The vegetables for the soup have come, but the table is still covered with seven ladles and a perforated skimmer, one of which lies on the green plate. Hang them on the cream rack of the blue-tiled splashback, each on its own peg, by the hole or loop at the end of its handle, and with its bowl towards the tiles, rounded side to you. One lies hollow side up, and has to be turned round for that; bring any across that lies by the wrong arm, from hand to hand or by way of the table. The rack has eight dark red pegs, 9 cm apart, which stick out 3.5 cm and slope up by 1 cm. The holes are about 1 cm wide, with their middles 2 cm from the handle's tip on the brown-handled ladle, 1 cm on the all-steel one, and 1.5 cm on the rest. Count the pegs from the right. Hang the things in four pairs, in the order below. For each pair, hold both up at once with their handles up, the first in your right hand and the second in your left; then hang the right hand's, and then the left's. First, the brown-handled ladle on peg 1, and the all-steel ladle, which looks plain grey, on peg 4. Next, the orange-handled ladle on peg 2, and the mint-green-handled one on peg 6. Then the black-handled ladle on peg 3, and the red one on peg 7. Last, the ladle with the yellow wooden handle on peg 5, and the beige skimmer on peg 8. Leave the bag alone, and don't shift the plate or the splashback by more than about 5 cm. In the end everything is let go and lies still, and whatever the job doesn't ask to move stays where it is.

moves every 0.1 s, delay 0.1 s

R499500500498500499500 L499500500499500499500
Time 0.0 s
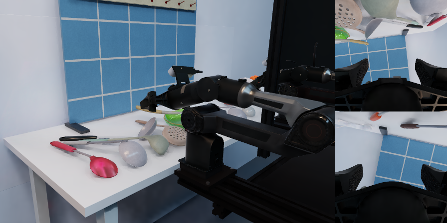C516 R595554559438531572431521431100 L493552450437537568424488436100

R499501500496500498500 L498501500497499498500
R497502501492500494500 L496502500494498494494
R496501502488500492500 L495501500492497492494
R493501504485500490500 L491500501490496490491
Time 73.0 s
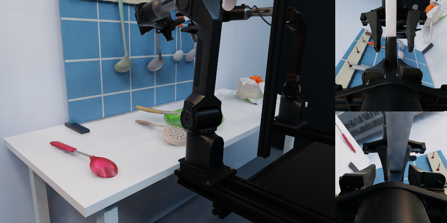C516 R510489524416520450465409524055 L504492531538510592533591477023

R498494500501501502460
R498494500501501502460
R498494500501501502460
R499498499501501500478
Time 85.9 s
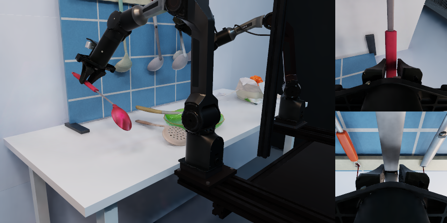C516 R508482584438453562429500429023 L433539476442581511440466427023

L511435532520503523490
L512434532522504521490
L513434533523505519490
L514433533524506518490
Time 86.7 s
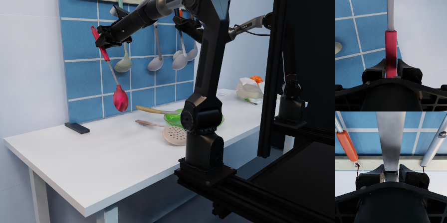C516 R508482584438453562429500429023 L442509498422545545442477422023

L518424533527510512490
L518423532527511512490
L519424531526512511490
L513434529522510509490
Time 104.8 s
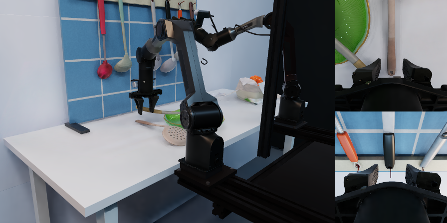C516 R509482584437454562430500429046 L479577514500600501420500441046

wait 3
L500505500
L501510500499500499500
L502520500
L502529500498501499500
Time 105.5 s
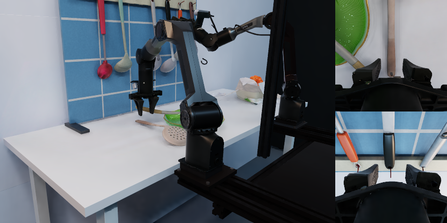C516 R509482584437454562430500429046 L480579514501600500420500441046

L502530501498501499500
L502529500
L502520500
L502514500499501500500
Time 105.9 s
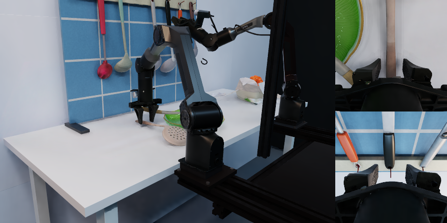C516 R509482584437454562430500429046 L480588514502600497419500441046

L502507501
L502504501
L501502501500500500460
L501500502501500500460
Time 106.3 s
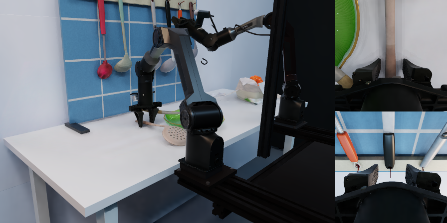C516 R509482584437454562430500429046 L480590513503600496419500441039

L501500502501500500468
L501500502501500500479
L501500502501500500479
L501500501501500501479
R499503498499499499500 L500494502
R498506496498497497500 L500489501
R495514492495494494500 L499476501503500501490
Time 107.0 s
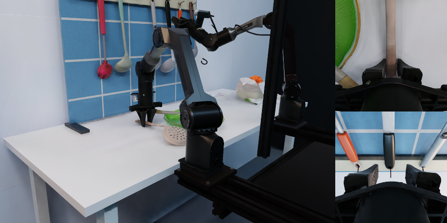C516 R509482584437454562430500429046 L480590513503600496419500441023

R492521487492490490500 L498462501504500502490
R490526484491488489506 L498452499506500503490
R489528482490487488506 L499448495506500503490
R490525483491489489500 L499453492505500502490
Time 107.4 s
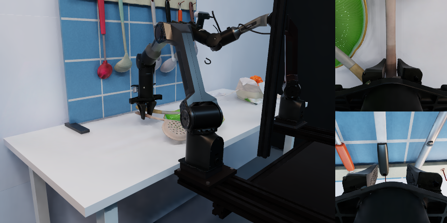C516 R507488580428465559436501423050 L479581515500600503419501441023

R490524483492490489500 L499455487506499502490
R491524484492490490500 L499456483507499502490
R491525483492490490500 L499454482508499503490
R494518488494492493500 L499466487506499502490
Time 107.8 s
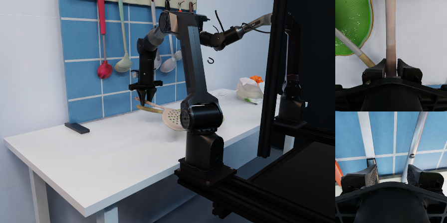C516 R505496575418479554445500417052 L479566513496599512419504441023

R494518487493493492506 L499466486507499503490
R494520486493493491506 L499464483509499503490
R493523484492492490500 L498457482512499505490
R494519488493493492500 L497466488510499504490
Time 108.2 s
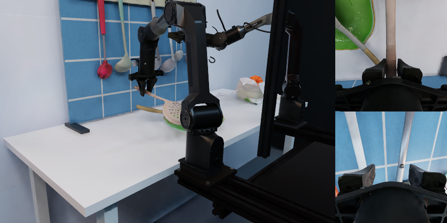C516 R503502571413491549451499413057 L479555509493598520419506441023

R494520487493493491500 L497465488511499505490
R493522485492493490500 L497463487512499506490
R493524483492493489500 L496459485513499506490
R492528481491492488506 L493455486515499508490
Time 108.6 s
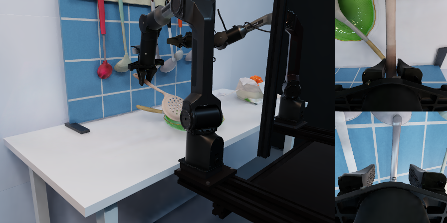C516 R502509567410504543457495410057 L479544506488594532419509442023

R491529480490491487506 L491455487516498509490
R491525482491493489500 L491462489513498508490
R490526482491493488500 L487462491514497509490
R489529481491493486500 L483460492515497509490
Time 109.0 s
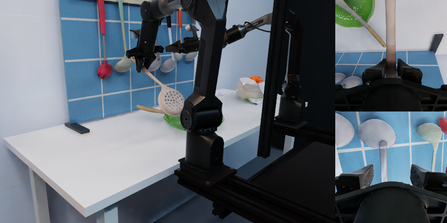C516 R500518561408520534464492407063 L476532503479586546419511442023

R491527484492494487500 L484465493513497508490
R491529482491495486507 L482463494513497509490
R491531481492495485507 L480461494514496511490
R491528483492495487500 L481464494512496510490
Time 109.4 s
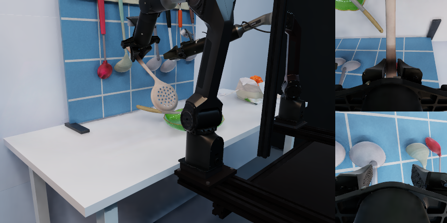C516 R498526555410536525469488406068 L471521501471577556420512442023

R491529482492496486500 L480461494513496511490
R491531482491496485500 L479459494513496512490
R492528483492497486500 L480460495513496512490
R492530482494497485506 L479457495513496513490
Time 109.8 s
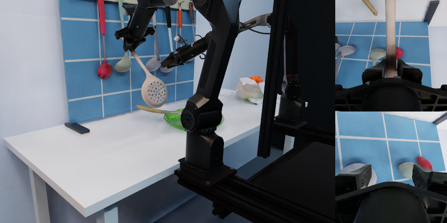C516 R496535549416552517471484406070 L465512500461566564421511440023

R492531482494497484506 L478453494513496513490
R492529483494497485500 L479454494513496513490
R493531483495497484500 L479450493513496514490
R493532481495498484500 L478449493513495515490
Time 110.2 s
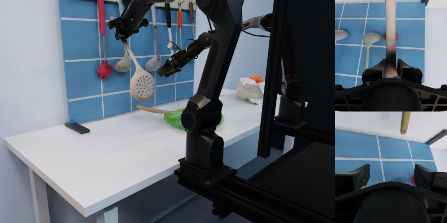C516 R494545543425566510472483405075 L458502499451554569422508438023

R493530482496498485500 L479451493512495514490
R493532481497499484506 L479449493513495515490
R493532482497499483506 L479449492512495515490
R494530483498499484500 L480451492511495514490
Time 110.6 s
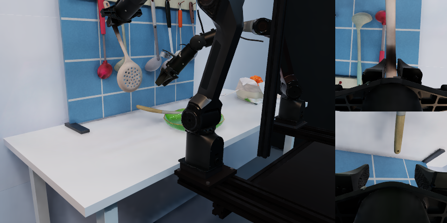C516 R491554537437578505472484405079 L451491497442540571424505435023

R497522489498500489500 L485462494508496511490
R498519491499500490500 L487469495507497509490
R497516492500501491500 L488473496506497508490
R497516492500501492500 L488475495506497508490
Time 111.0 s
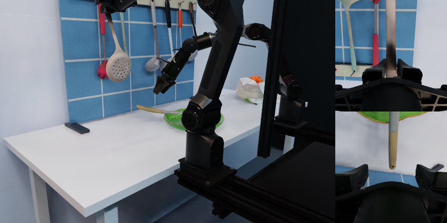C516 R490561532448585503471485405081 L447481496436528572426503433023

R498515493500501493500 L489476495505497507490
R498513494500500494500 L490478496505497506490
R498511496500500494500 L492480496504497505490
R499507498501501496500 L494483497504498504490
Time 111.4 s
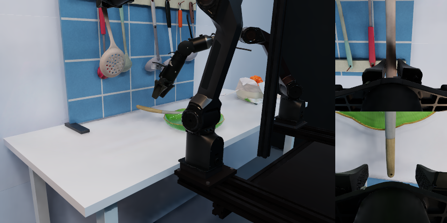C516 R490565530454589503470487406081 L444477496434522571427501432023

R500507498501501496500 L494484496504498504490
R499508497501501496500 L493484496503498505490
R499509496500501496500 L492482496504498505490
R499508497500501496500 L493483496504498505490
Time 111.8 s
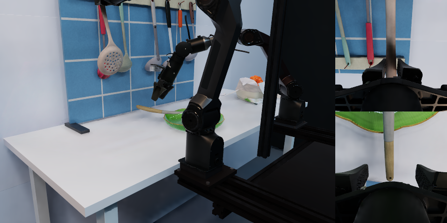C516 R489567529457590503469489406081 L443475495432520571428501431023

R500506499 L495485496503498504490
R500504500 L497487497502498503490
R500502501 L497489497502498503490
R500502501 L498490497502499503490
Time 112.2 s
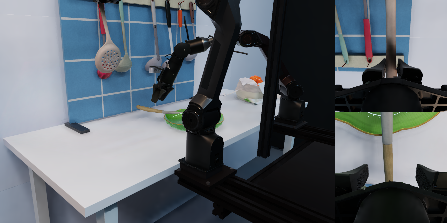C516 R489568528459591503469489406081 L442473495432517571428500430023

R500502501 L498491497502499503490
R500502501 L499492498
L499494498
L499496498
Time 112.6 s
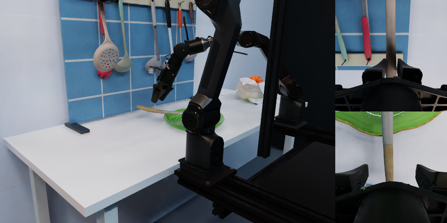C516 R489569528460592503468490406081 L442472495431515571429499430023

L500497499
hold
hold
hold
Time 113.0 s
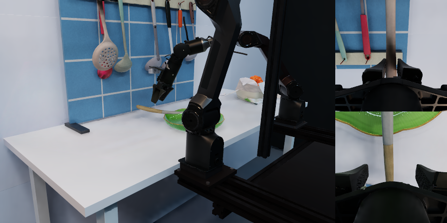C516 R489569528460592504468490406081 L441471494430514570429499430023

hold
R500504500500500500505
R499507500500501500505
R499516499500502500508
R498523499500503501506
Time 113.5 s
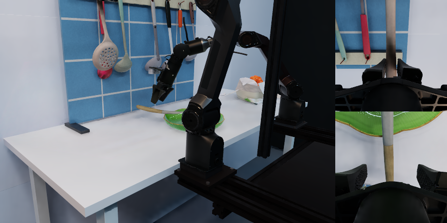C516 R489570528460592504468490406087 L441471494430514570429500430023

R499521499
R499519499499502500500
R499516500
R499515500
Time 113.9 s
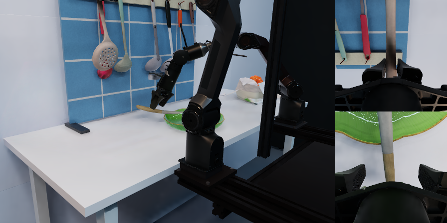C516 R489576528460592505465490407091 L441471494430515570429499430023

R499513500500501501500
R500512499
R500512499
R501512500
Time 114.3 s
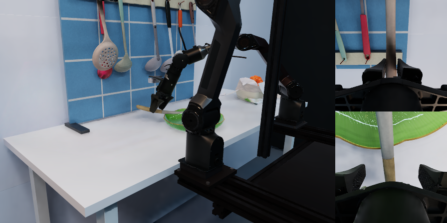C516 R488579528460591505465490407091 L441471494430515570429499430023

R501509500
R501508500
R501507500
R501506500
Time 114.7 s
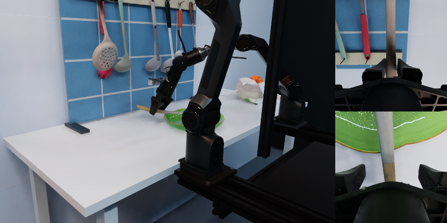C516 R488581528460591505464489407091 L441471494430515570429499430023

R501505500
R501504500500501500460
R501503500500501500460
R501502500499500500460
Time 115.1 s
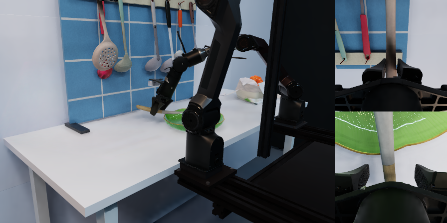C516 R488582528460591505464489407068 L441471494430515570429499430023

R500501500500500500460
R500501500500500500460
R500500499499500500472
R500500500499500500481
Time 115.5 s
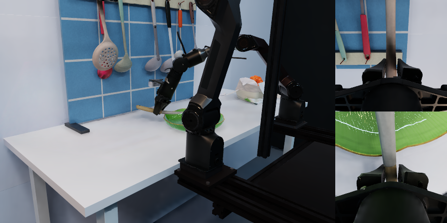C516 R489582528460591505464489407021 L441471494430515570429499430023

R500500500500500500481
R500500499500500500481
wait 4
R500494500 L495502506
R499488501 L489504511500501499490
R500473501 L480508521
R500459501 L473514529499502499490
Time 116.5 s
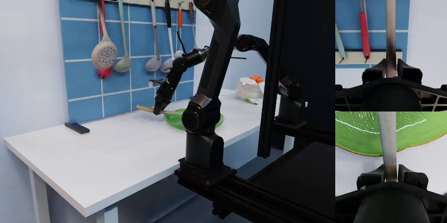C516 R489582528461592505464490407020 L440470496430514570429500430023

R498462500 L479514523
R497455501502500503490 L484512519
R498453502503500504490 L487508516
R499454502503501504490 L488505515
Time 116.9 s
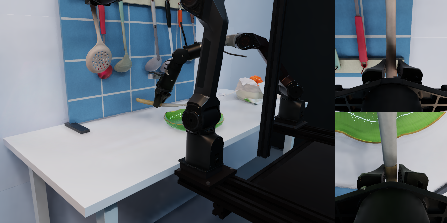C516 R489573528461592505463490408020 L433474502431515571428499431023

R498450506507503507490 L491506512
R498447508510504509490 L493506510
R498453508511504508490 L495505508
R497451511512505511490 L496504506
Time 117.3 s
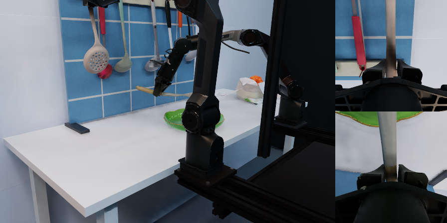C516 R488561529456589512462494408020 L431475505431515571428499431023

R497448512513506513490 L497504504
R498453512512505512490 L498504503
R497451512512505513490 L498503503
R497450512512505514490 L498504503
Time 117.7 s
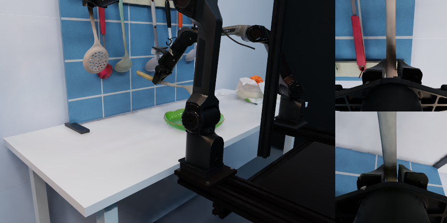C516 R487548531448582525457500410020 L430475505431515571428499431023

R497455511511505513490 L499503503
R497452511511505515490 L500502502
R497449512512505516490
R498453511510504515490
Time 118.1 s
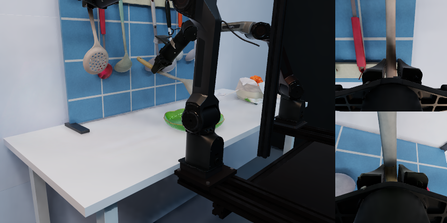C516 R486537534440571537452505412020 L430476506432515571428499431023

R498450511510504516490
R498448511511504517490
R498452510510504515490
R499449510510504516490
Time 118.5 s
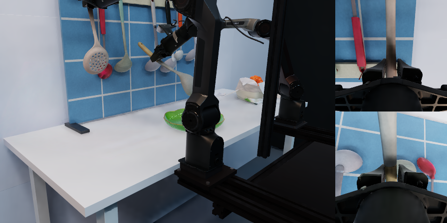C516 R484525537432557546447506415020 L430476506432515571428499431023

R499446511510504517490
R499448510509503517490
R499445510509503518490
R500441510510503519490
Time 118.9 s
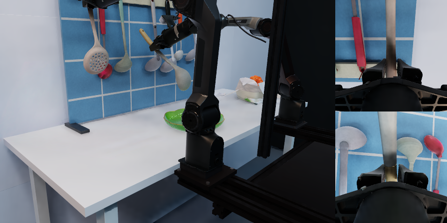C516 R483514540427543554443506418020 L430476506432515571428500431023

R500446509509502517490
R501442510509502519490
R501440511509502520490
R502444511509502518490
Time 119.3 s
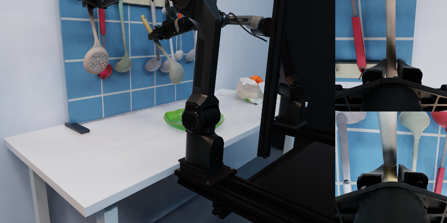C516 R482502543423526558441503419020 L430476506432515571428500431023

R502445511509502518490
R503448513508503517490
R503451513508503516490
R500459514507502513490
